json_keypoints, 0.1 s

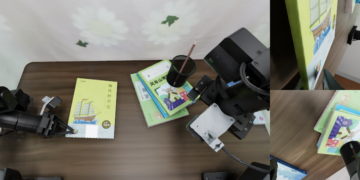R 185 -201 186, 17 3 -99, 68 72 14, 98. L 173 221 40, -11 -84 -54, -3 -54 84, 24. Camera 55 -2 566, 46 -2 -89, -3 -100 1
{"right": {"points": [165.4, -205.1, 304.2, 145.0, -243.4, 177.6, 225.6, -158.5, 194.2]}, "left": {"points": [186.2, 321.2, 103.9, 172.3, 208.9, 58.4, 173.6, 232.6, 20.9]}}

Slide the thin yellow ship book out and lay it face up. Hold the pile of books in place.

{"right": {"points": [158.1, -214.1, 308.1, 137.7, -247.7, 180.2, 213.4, -159.0, 199.5]}, "left": {"points": [186.8, 316.2, 101.7, 170.5, 207.1, 49.2, 170.1, 233.8, 13.1]}}
